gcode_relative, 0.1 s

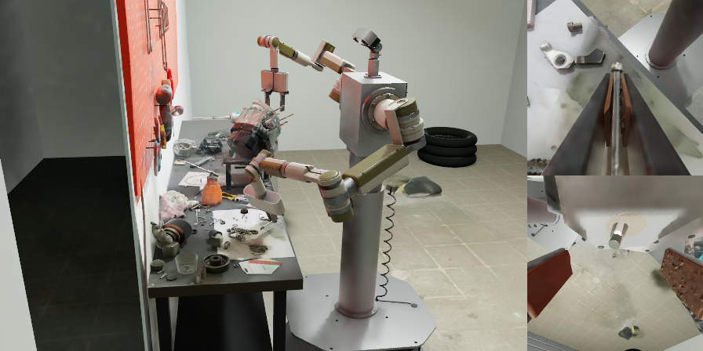R 308 -480 360, -2 -2 -100, 66 -75 0, 84. L 385 88 47, -32 -48 -82, -76 64 -8, 5. Camera 609 1837 867, -10 -93 -34, -99 11 0

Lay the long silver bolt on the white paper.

T2 G91 G1 X-0.7 Y0.6 Z-2.0 A0.0 B0.0 C0.0 S0.0
